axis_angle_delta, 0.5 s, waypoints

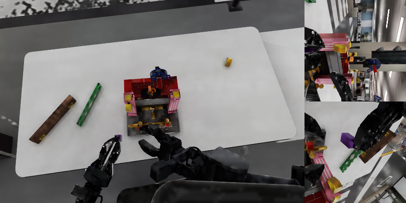R 312 59 139, 63 60 -49, 72 -23 65, 46. L 305 160 153, 82 -57 0, -57 -82 -1, 8. Camera 141 58 925, 35 -7 -93, -19 -98 0

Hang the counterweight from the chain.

right position: -0.7 2.8 -0.3; rotation: 0.51 0.75 0.43 20.5; gripper: 4.3
left position: -0.1 -0.1 0.1; rotation: 0.22 0.27 -0.94 0.3; gripper: 0.0
